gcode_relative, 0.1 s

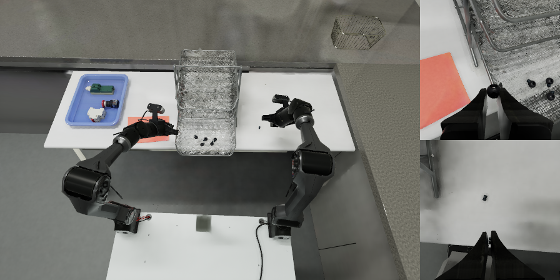R 396 -291 119, 29 18 -94, 3 -98 -18, 2. L 355 156 140, 56 -35 -75, -32 -93 19, 14. Camera -161 -27 978, 48 1 -88, 3 -100 0

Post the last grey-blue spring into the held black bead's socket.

T1 G91 G1 X-9.5 Y20.9 Z12.0 A-0.4 B-4.7 C5.1 S0.0
T2 G91 G1 X-6.6 Y-17.5 Z3.8 A0.3 B-4.6 C-2.6 S0.0
